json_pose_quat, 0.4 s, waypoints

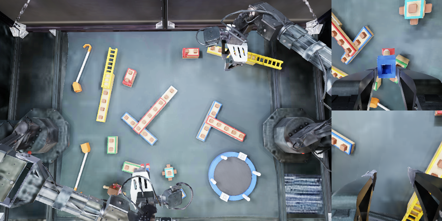R 255 -210 99, -32 17 -93, 95 2 -32, 44. L -128 76 110, 41 4 -91, -91 -7 -41, 25. Camera 0 -7 853, 11 1 -99, 0 -100 -1
{"right": {"position": [0.255, -0.210, 0.099], "rotation": [0.176, -0.697, -0.693, 0.053], "gripper": 0.044}, "left": {"position": [-0.128, 0.076, 0.110], "rotation": [0.157, -0.718, 0.664, -0.139], "gripper": 0.025}}

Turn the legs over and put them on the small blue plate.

{"right": {"position": [0.220, -0.146, 0.109], "rotation": [0.288, -0.606, -0.738, 0.063], "gripper": 0.045}, "left": {"position": [-0.082, 0.081, 0.128], "rotation": [0.240, -0.694, 0.630, -0.251], "gripper": 0.000}}
